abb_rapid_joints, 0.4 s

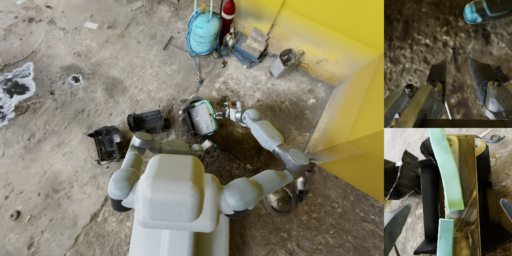R joints -4 32 -56 80 91 -30 -20, 551 -174 269, 33 65 -68, 45 -74 -50, 101. L joints 17 -82 77 -75 -88 23 -39, 351 -158 44, 30 -30 -91, -70 -71 1, 25. Camera 12 -43 1502, 32 1 -95, 6 -100 1
T_ROB_R: MoveAbsJ [-3.6,32.4,-55.8,80.2,90.7,-30.2,-20.4], vmax, fine, tool0;
T_ROB_R: g_MoveTo 100.7;
T_ROB_L: MoveAbsJ [16.9,-82.1,77.3,-75.2,-88.1,23.5,-39.4], vmax, fine, tool0;
T_ROB_L: g_MoveTo 25.1;

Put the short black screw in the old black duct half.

T_ROB_R: g_MoveTo 101.1;
T_ROB_L: MoveAbsJ [19.0,-85.3,77.5,-68.2,-87.3,21.4,-37.8], vmax, fine, tool0;
T_ROB_L: g_MoveTo 24.0;
